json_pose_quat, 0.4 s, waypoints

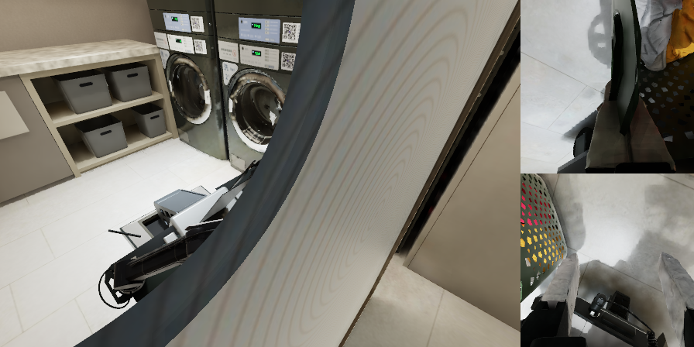R 289 69 427, 31 33 -89, 42 -89 -18, 60. L 41 495 333, 6 -6 -100, 65 -76 8, 3. Camera 537 -355 1182, -56 59 -59, 72 69 0
{"right": {"position": [0.289, 0.069, 0.427], "rotation": [0.134, -0.953, -0.195, -0.188], "gripper": 0.060}, "left": {"position": [0.041, 0.495, 0.333], "rotation": [0.038, 0.937, 0.347, 0.017], "gripper": 0.003}}

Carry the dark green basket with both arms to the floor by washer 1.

{"right": {"position": [0.287, -0.052, 0.452], "rotation": [0.112, -0.978, -0.099, -0.148]}, "left": {"position": [-0.038, 0.551, 0.333], "rotation": [0.039, 0.907, 0.418, 0.013], "gripper": 0.000}}
